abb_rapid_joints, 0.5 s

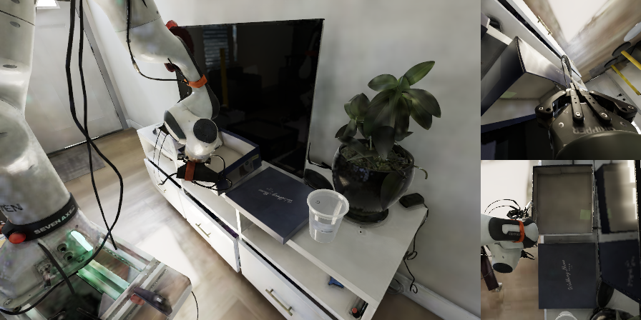R joints -15 27 -2 -139 91 137 -133, 458 -16 137, 35 61 -71, -58 74 35, 4. Camera -97 -589 633, 72 44 -54, 48 -88 -8
MoveAbsJ [-15.0,26.9,-1.9,-139.1,91.0,136.6,-132.6], vmax, fine, tool0;
g_MoveTo 4.3;

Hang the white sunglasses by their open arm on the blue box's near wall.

MoveAbsJ [-14.7,30.4,-1.4,-137.5,95.4,137.8,-137.6], vmax, fine, tool0;
g_MoveTo 0.6;
